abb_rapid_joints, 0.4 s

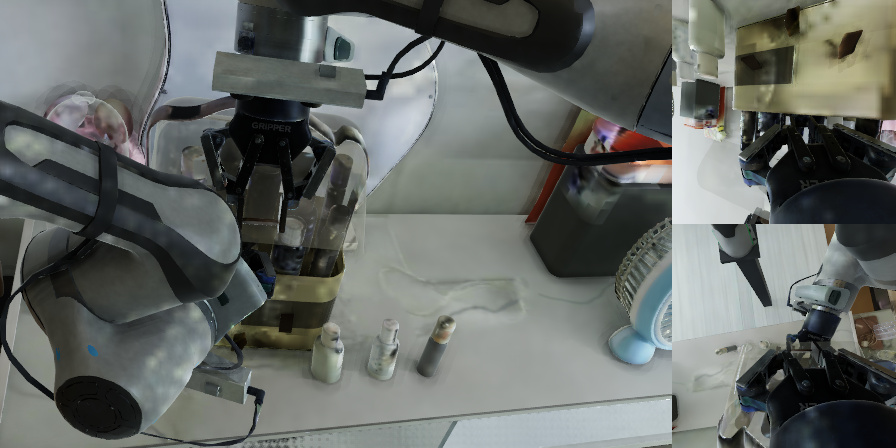R joints 137 -53 -95 -91 -35 80 54, 518 -124 266, -38 4 -92, 14 99 -2, 41. L joints 13 36 -51 -122 161 136 -146, 586 -119 158, 84 -43 -33, 43 90 -8, 29. Camera -3 -3 751, 70 -28 -66, -20 -96 19
T_ROB_R: MoveAbsJ [136.5,-52.6,-95.0,-91.1,-35.5,80.5,53.6], vmax, fine, tool0;
T_ROB_R: g_MoveTo 41.1;
T_ROB_L: MoveAbsJ [12.7,36.0,-51.2,-122.2,161.3,136.5,-146.1], vmax, fine, tool0;
T_ROB_L: g_MoveTo 28.6;

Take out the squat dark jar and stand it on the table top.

T_ROB_R: MoveAbsJ [136.4,-52.8,-94.8,-90.9,-35.7,80.9,53.0], vmax, fine, tool0;
T_ROB_R: g_MoveTo 0.4;
T_ROB_L: MoveAbsJ [12.7,31.9,-51.2,-124.0,159.8,136.2,-147.5], vmax, fine, tool0;
T_ROB_L: g_MoveTo 0.0;
